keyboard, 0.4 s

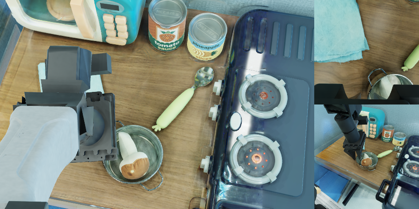R -87 732 224, 15 95 29, 99 -16 2, 26. Camera 756, 0 92 40, 100 0 0

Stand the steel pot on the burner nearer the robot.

> d1 f1 x21
